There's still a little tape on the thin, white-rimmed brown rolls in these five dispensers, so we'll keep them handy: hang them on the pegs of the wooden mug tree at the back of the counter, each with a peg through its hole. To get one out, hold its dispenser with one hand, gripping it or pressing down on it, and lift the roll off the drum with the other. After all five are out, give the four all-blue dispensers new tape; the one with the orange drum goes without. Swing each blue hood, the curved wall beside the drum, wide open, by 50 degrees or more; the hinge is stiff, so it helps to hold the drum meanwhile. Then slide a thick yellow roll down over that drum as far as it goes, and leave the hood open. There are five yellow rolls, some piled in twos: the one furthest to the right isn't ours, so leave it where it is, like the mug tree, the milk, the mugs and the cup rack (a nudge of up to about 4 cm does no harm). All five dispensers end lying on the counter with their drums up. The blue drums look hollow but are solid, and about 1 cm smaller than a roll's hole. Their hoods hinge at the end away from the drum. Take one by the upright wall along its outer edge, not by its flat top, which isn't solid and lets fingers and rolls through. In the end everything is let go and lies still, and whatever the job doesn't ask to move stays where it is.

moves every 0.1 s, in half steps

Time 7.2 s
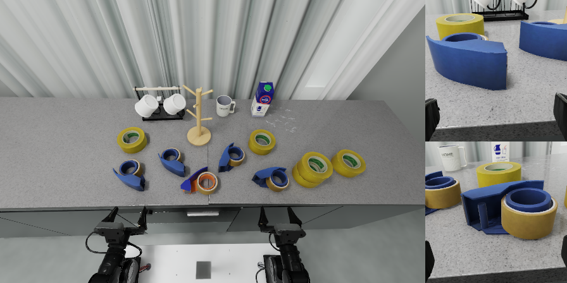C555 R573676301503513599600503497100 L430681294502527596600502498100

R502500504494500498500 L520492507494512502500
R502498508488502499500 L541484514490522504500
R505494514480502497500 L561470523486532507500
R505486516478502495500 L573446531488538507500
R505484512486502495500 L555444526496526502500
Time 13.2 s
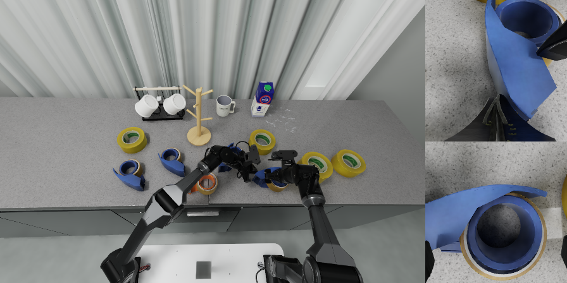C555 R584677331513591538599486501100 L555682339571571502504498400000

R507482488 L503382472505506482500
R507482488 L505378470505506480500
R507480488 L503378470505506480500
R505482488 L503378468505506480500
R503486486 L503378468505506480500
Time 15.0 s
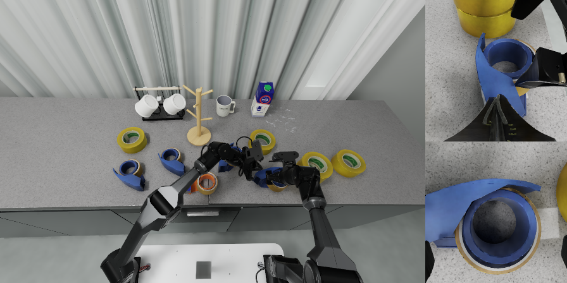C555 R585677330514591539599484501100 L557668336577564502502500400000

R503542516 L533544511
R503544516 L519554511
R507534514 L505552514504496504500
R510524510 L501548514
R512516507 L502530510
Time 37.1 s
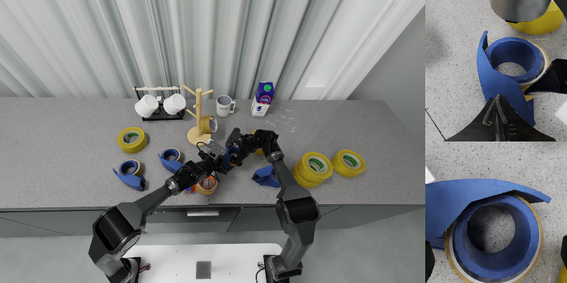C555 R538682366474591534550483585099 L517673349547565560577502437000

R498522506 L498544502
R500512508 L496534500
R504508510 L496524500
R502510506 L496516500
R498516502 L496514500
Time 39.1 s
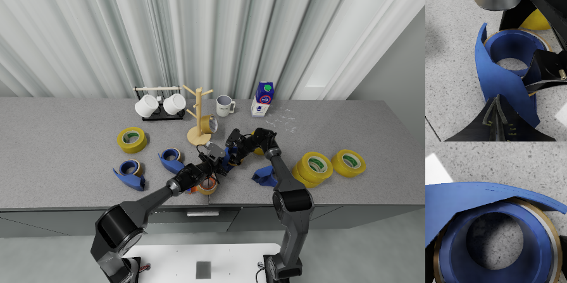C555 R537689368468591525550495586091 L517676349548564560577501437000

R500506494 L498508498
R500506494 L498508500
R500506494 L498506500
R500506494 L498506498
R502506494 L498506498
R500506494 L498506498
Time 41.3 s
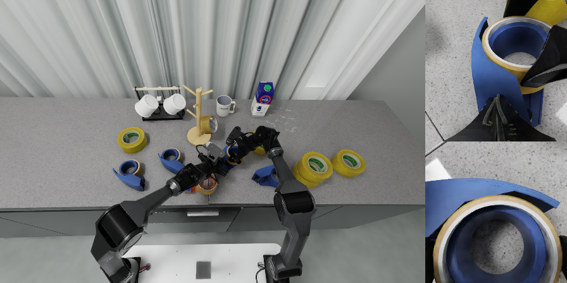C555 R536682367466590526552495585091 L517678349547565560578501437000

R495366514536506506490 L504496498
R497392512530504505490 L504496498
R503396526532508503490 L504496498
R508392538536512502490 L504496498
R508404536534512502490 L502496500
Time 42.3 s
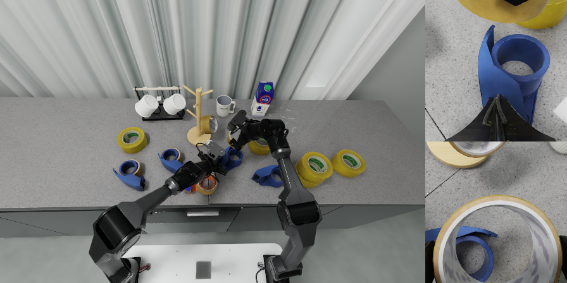C555 R536656373473581553565475572091 L516672348548566559577501436000

R455362532554522504490 L481372483521502485500
R461374526550518504490 L481396483517502487500
R459372518550516504490 L473422481516502491500
R453368512552516504490 L465438480514502493500
R452366510552514506490 L463444480514502493500
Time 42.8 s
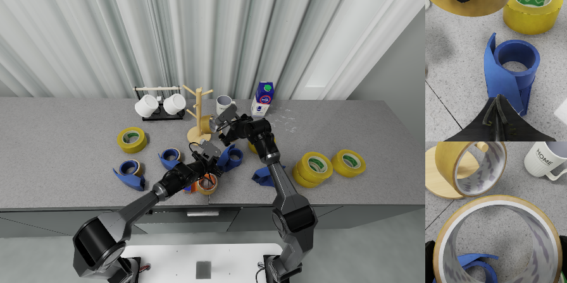C555 R526646373481572566572464560091 L510665343548564559576502435000

R448360504554514508490 L461448478514504493500
R444358501556512507490 L459454476514504493500
R446360498556512507490 L459456478514504495500
R444356495558510509490 L457460478516502495500
R444354493560510509490 L455464476516502495500
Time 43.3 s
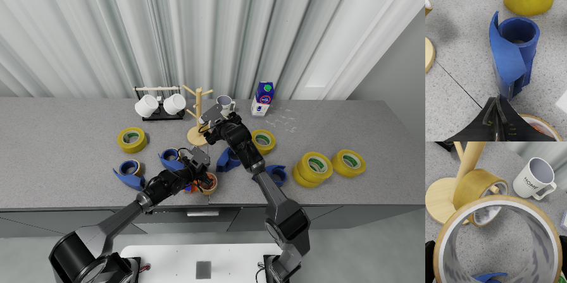C555 R514635370488561578577455546091 L500666335548566557574505433000

R448356492560510509490 L459466480514502495500
R446356490563510511490 L459468480516502495500
R442358491565510511490 L455470478516502495500
R450372496558506509490 L461472482514502495500
R444376499562508509490 L457474480516500495500
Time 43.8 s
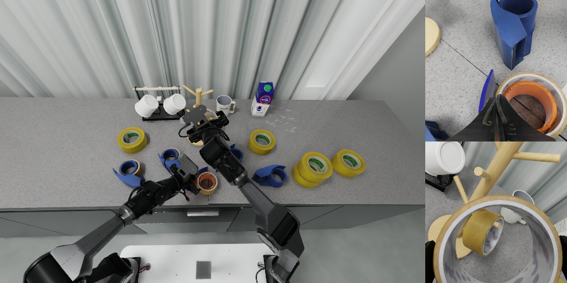C555 R503624366495542591582450528091 L490667327548567557571508430000

R440374499566510509490 L449478474514500495500
R456384500558506507490 L463476486514500495500
R462390506558508507490 L465478486514500495500
R466392512560510507490 L463482480512500497500
R476396509554508506490 L471484487510500498500
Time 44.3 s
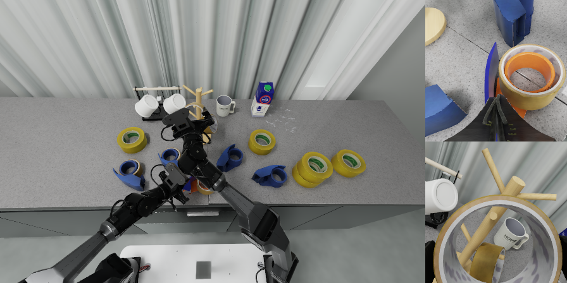C555 R491619367501521598585448510091 L480668319548566558569512429000

R482404509552506504490 L475484489510498498500
R488406511552506504490 L476484491510498496500
R496402504546504504490 L482484497510498496500
R500402496540500502490 L492482506508498496500
R505402488534498500490 L501482512506498494500
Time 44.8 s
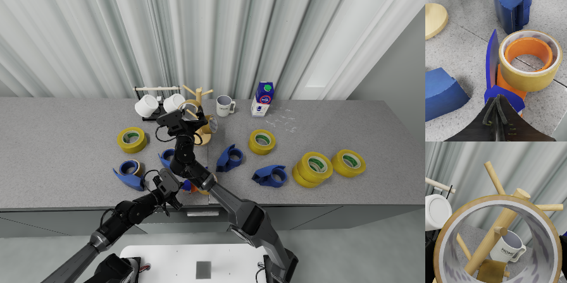C555 R488620371506510599586449500091 L476669316548565559568515428000

R507408486530496501490 L502486510502498496500
R505416488526498501490 L504492506
R505424488524498499490 L504494504500498496500
R505424488522498499490 L504494504500498498500
R507426488522498499490 L504494506500500498500
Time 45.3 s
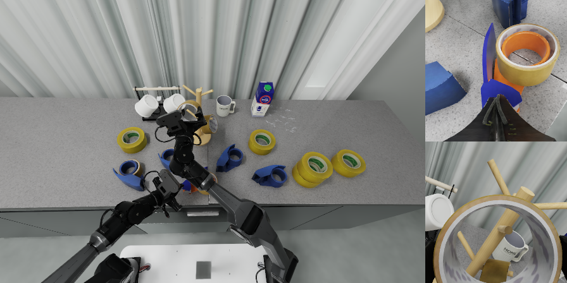C555 R487622371506511599586449500091 L476670314548567557567513427000

R510428490522498499490 L504494506
R512426489522500499490 L504492506500500498500
R512428489522500499490 L506492506
R512426489522500499490 L506490506
R512426489522500499490 L504490508502498496500
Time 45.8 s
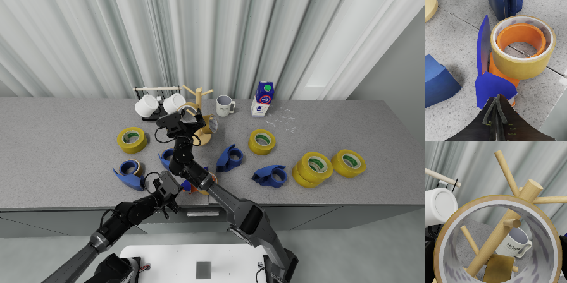C555 R487625372506513599586449502091 L475672313548569554566512426000

R512424489522500499490 L504488510
R514420489524500499490 L504486510
R514416489524500499490 L507486512
R514414489526500499490 L507486514504498496500
R514412489526500499490 L505486514
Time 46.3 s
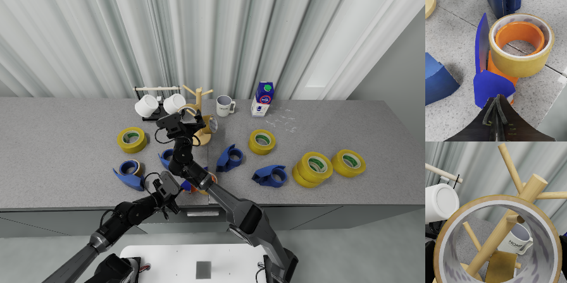C555 R487626372506515599586449502091 L475672312548569554566512426000

R514410489526500499490 L505486514504498496500
R514418489524500499490 L507486512
R512434491520500497490 L507486512
R508452494516500497490 L504490510
R502470496510498498490 L502494508
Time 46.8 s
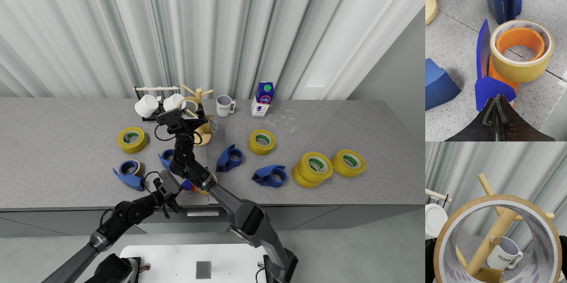C555 R488616371507505600586449497091 L476671313549568555566512426000

R498488498 L500498506
hold
hold
R500504502
R500504500
R500504500
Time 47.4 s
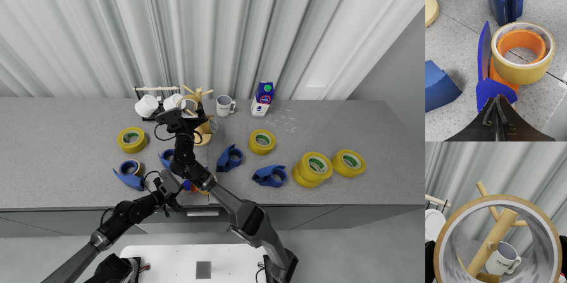C555 R488614371506503600586449497091 L476671314549568555566512426000

R500504502
hold
hold
R505508514
R507516526
R512522536
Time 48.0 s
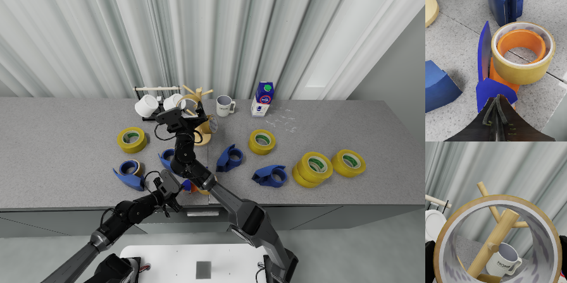C555 R488615372505503600586449497091 L476671314549568555566512426000

R514528543
R512532545
R510534546
R510532544
R512528542
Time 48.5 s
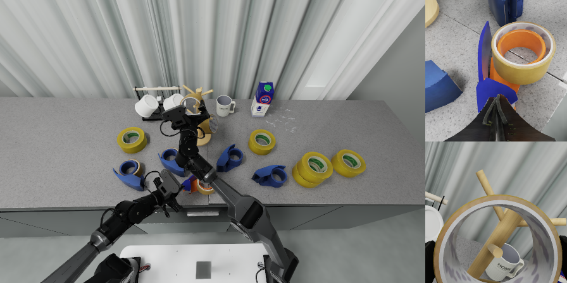C555 R490620379505504600585448498091 L476671314549568555566512426000

R511526530500504504490
R509526518
R508530508
R508530506
R510516504
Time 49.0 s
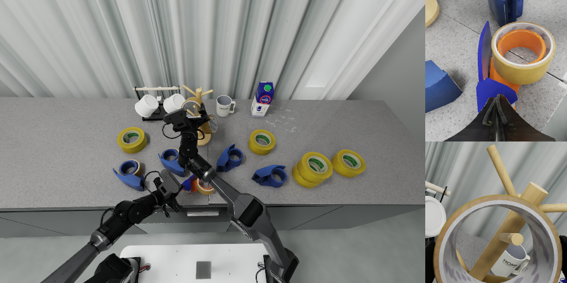C555 R490628382505504600585448498091 L476671314549568555566512426000

R514504501500506504490
R516502499500506504490
R518506499500508502490
R518506499500508502490
R512502499502504502490
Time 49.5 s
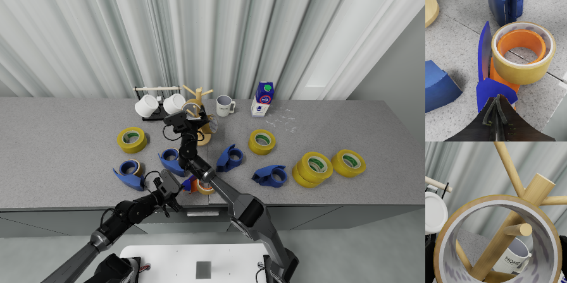C555 R490630383505504600586448498091 L476671314549568555566512426000

R506500500502502502490
R506496500
R510492500
R514494499
R514494499
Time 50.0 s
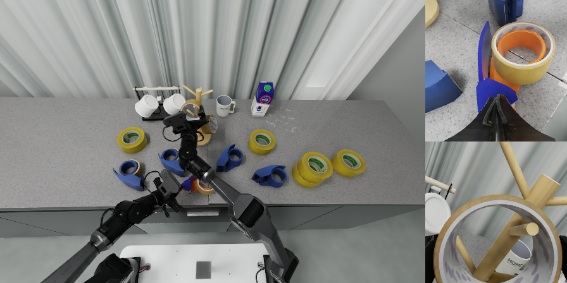C555 R489631383504504600586448499091 L476671314549568555566512426000

R514494499500506502490
R514494499500506502490
R514494499
R512494499
R512494499
R510496500
R506496500
hold
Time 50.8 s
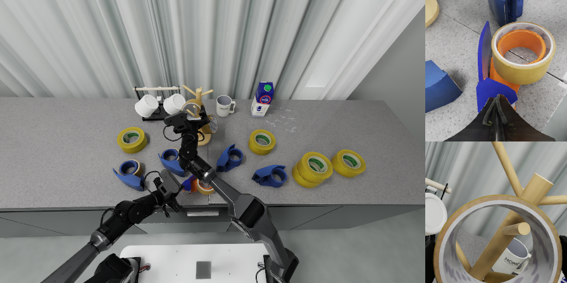C555 R490630382506503600586449497091 L476671314549568555566512426000

hold
hold
hold
R500504502498500500514
R500506502498500500510
R500506502498500500507
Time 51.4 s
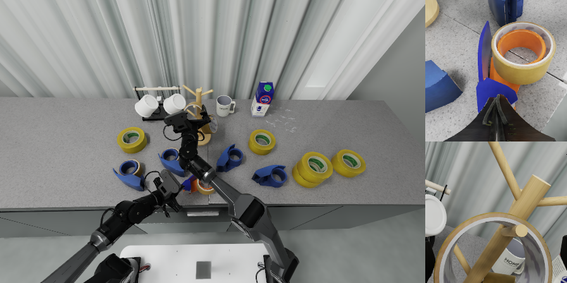C555 R490629382506503600586449497098 L476671314549568555566512426000

R500506502
R494498494
R489490486
R484488461
R479492435
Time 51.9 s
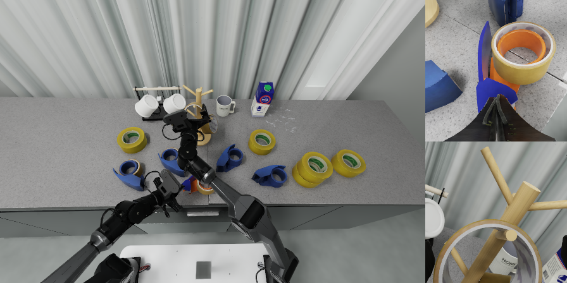C555 R490627380507503600587450496099 L476671314549568555566512426000

R481512427488494495500
R487526431480488493500
R491546438470484491500
R498564446462482492500
R500578450457478490500
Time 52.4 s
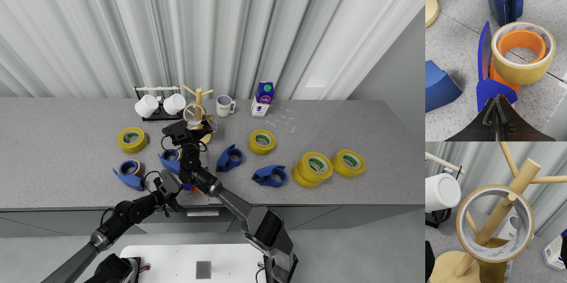C555 R491628367502517599586449507099 L476671314549568555566512426000

R496586448456474490500
R492590448458470492500
R494592448458470494500
R496592448458470496500
R496592448458470498500
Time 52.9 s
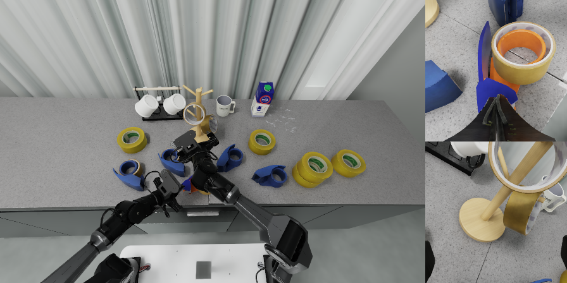C555 R495642355491545589581452533099 L476671314549568555566512426000

R494590446458470500500
R493588444460470504500
R493586442462470506500
R493584442462470508500
R491580444464472510500
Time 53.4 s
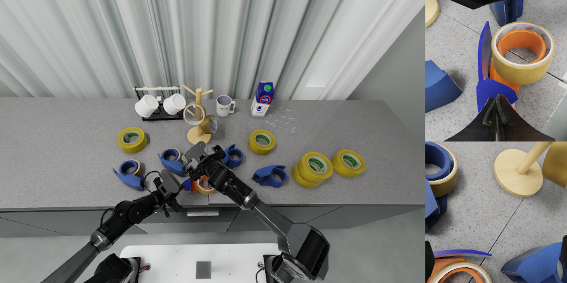C555 R501657342478569569573465558099 L476671314549568555566512426000

R491578444464474510500
R482560465476482511500
R481556469478484511500
R481554471479486513500
R483552473479486513500
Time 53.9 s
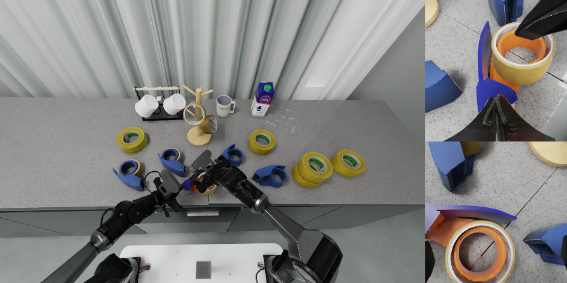C555 R504665333471579554567476570099 L476671314549568555566512426000

R481548475481488513500
R479544481483490513500
R477542485485492513500
R475540489487494513500
R474536493489496513500
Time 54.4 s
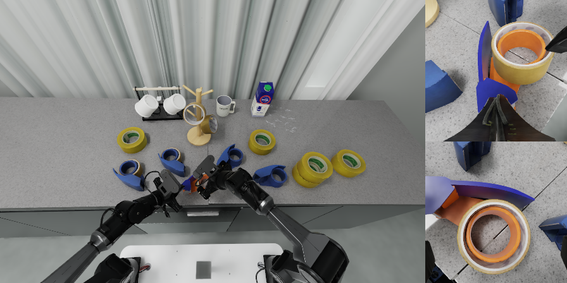C555 R506670328467582546563483576099 L476671314549568555566512426000

R474530501490498510500
R474528505492500508500
R480528507494500506500
R484532507494500502500
R490534508496500498500
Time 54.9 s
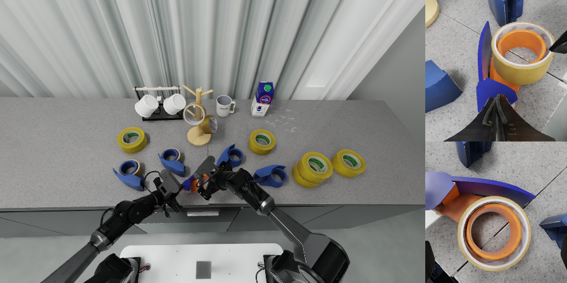C555 R507670328468583546562481576099 L476671314549568555566512426000

R486534507494500500500
R482534505492500502500
R478532503490500504500
R476532503490500506500
R476530503492500506500
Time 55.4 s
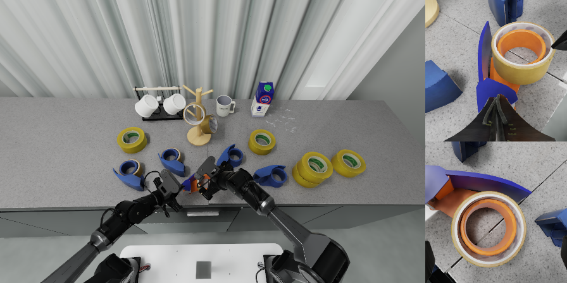C555 R508670328470583546561480576099 L476671314549568555566512426000

R476530503492500506500
R478528505492500506500
R482522503494500506500
R490512502
R494502502
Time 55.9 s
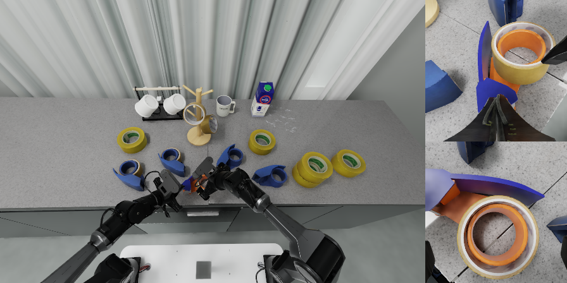C555 R505674329468584544562484577099 L476671314549568555566512426000

R498500500
hold
hold
R498510502
R498522504
R496528504 L511510512506508504500
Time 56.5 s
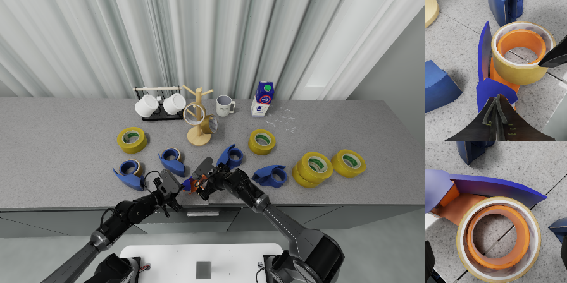C555 R505676329467584544562484577099 L476671314549568555566512426000

R496528504 L521520523512518507500
R496524504 L521528531515520511500
R496524502 L517534529517518511500
R496526504 L511536516508512508500
R496528504 L508540500502508504500
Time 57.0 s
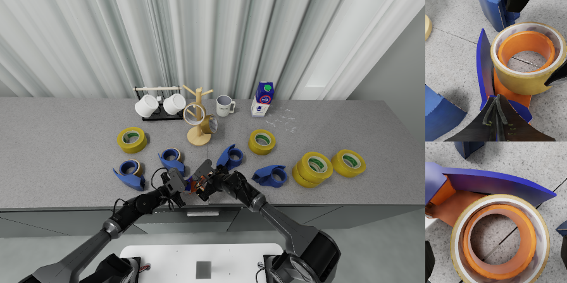C555 R504682330467584544562484577099 L480676320552565556556524421000

R500520508 L507540488496506500500
R504510510 L507540484496506498500
R507504512 L507528484496506498500
R506504510 L505522482494506500500
R502510506 L503522482492504500500
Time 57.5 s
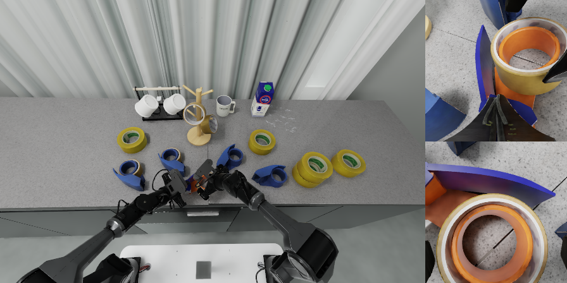C555 R505684332467584544562484577099 L480679321552563558556525421000

R498516502 L503520482492504500500
R498514500 L503522480492504502500
R496514498494500504500 L503522480492504500500
R494512496488500511500 L503522480492504500500
R494510498490500508500 L505522480492506500500
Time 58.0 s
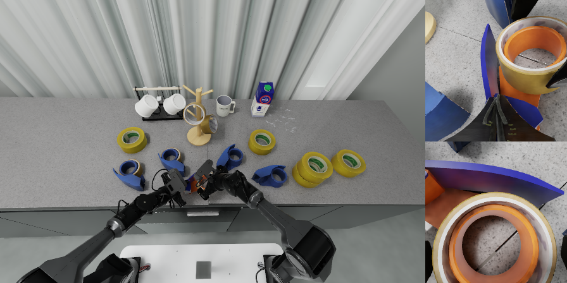C555 R505688332465584541563489577099 L480679322551563559558526423000

R494510496488500509500 L505522480490506500500
R494512494488500511500 L503520482492506502500
R496508494490500508500 L505520480492506500500
R496504494494500506480 L505520480492506500500
R498500496496500502480 L505520482492506502500
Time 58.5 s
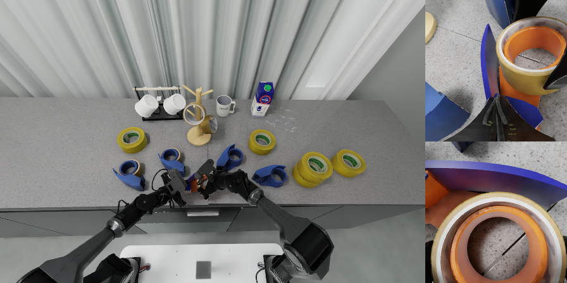C555 R504690332461585536563496577091 L480679322551563559558526423000

R500500498498500500489 L505520482492506502500
R500500498498500500489 L505518482492506502500
R500502498498500500489 L503518484492504502500
R500502500 L501518486494504502500
L501518486494504500500
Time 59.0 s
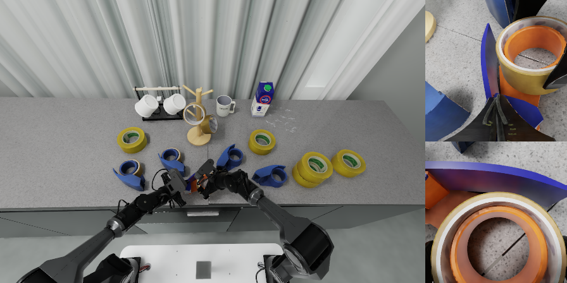C555 R504690332461584536563496577091 L480679322551563559558526423000

L503518486494504502500
L503518486494504500500
L501518486492504500500
L501518486494504502500
L503518484492504500500
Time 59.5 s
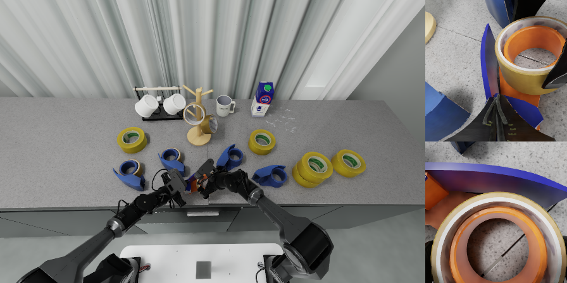C555 R504690332461584536563496577091 L480679322551563559558526423000

L503516486494504502500
L501518486494504502500
R500484498 L501516488494502502500
R500466498 L501516488494504502500
R500442498 L501518486494504500500
R500424500 L501518486494504502500
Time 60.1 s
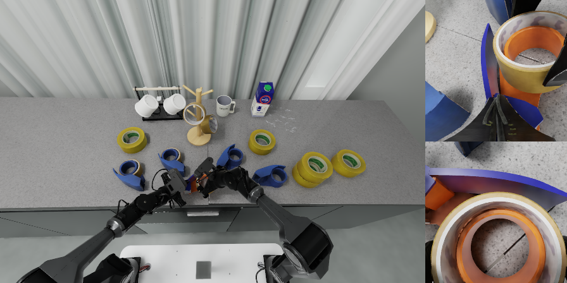C555 R503686332461586534563498578091 L480679322551563559558526423000

R502408500 L501516486494504502500
R504396498506500502490 L501516486494502500500
R504420498506500502490 L501518488494504500500
R508422510506504508490 L501518486494504502500
R511418522507506514490 L503518486494504502500
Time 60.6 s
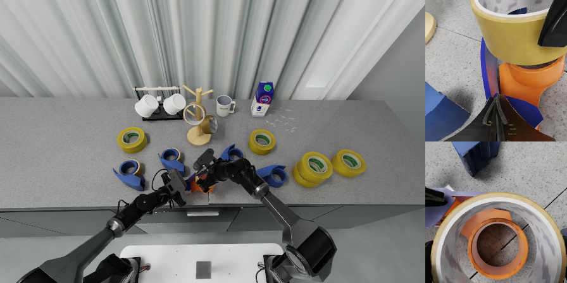C555 R503672333461585535563497578091 L480679322551563559558526423000

R511424524507506514490 L501516488494502500500
R509416530507506522490 L500484496498500498500
R510410536507506526490 L500450506504498496500
R512400549508508534490 L492422502508496494500
R515396555508508536490 L488396501514496491500
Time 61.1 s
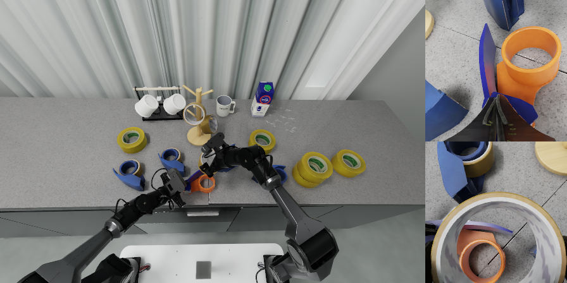C555 R507657342451577540568505574091 L479676321551564557558524422000

R514402553508508536490 L482396507514494493540
R512408549508506536490 L478410511510494496540
R508418540508504534490 L478428511506494498540
R510416540508504534490 L477438523504492500540
R510412540510504536490 L478442537502490500540
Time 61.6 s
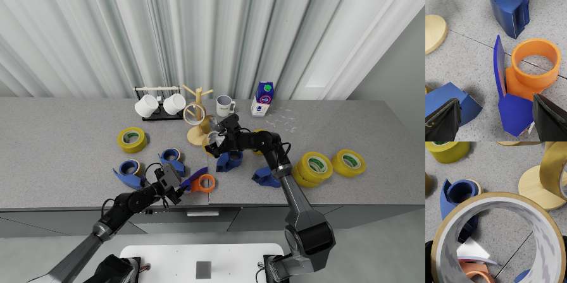C555 R511643354439564546570516570091 L475667321549566557559523423071

R510414538510504534490 L480446543502488500537
R510410536510502536490 L480456551500486502521
R512406536510502538490 L479462557496486506507
R511410532510502538490 L479462557498486506500
R511406532512502538490 L479462561498486506500
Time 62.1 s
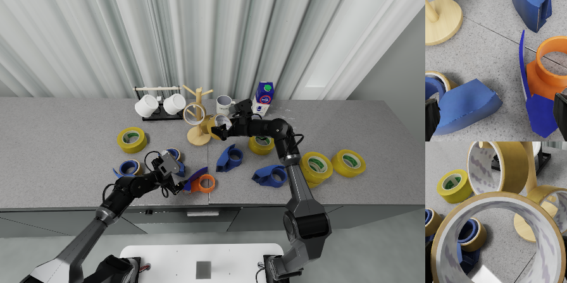C555 R514632364430551551569526568091 L472665328542574553562520424099

R511402532514500539490 L477462563496486506500
R511406526512500538490 L479462561498486504500
R511404526514500539490 L477464563498486506500
R513398527514500543490 L477464565496484508500
R509406520514498537490 L479462557500486506500
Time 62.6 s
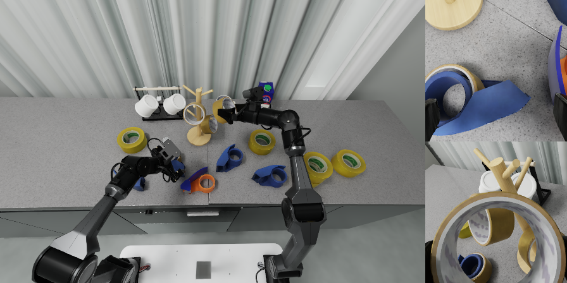C555 R519620376423531556564537568091 L468665339530583546567516428099

R509402526516498541490 L475462559498484508500
R509396530516500545490 L471462565498482510500
R505410516514500537490 L478460553502486506500
R499414518514500539490 L476462549502486506500
R491412520516498543490 L474460553500484508500
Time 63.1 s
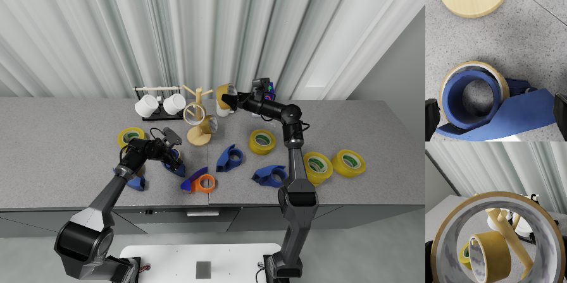C555 R520613386419512558556544570091 L464666349519590539572514432099

R485416523516498543490 L472460553502484510500
R479424517514498541490 L470460547502484510500
R480434497511496530490 L479460529508490506500
R483436479509496520490 L485456517510494502500
R489440472509496514490 L490464506510498502500
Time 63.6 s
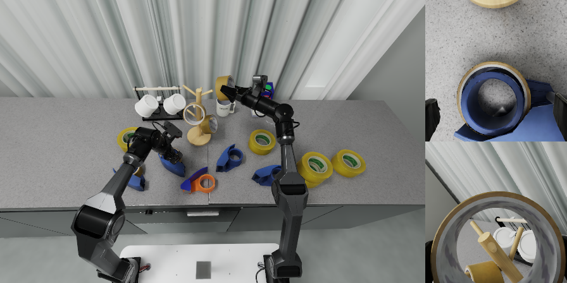C555 R518612395419499559551550570091 L461668355511594533576514436099

R491444472506498510490 L490472504508498502500
R491444470506498510490 L490468504510498502500
R491450472506498508490 L490472504508498502500
R491452474508498508490 L490474502508498502500
R491454474506498508490 L490476500506498502500
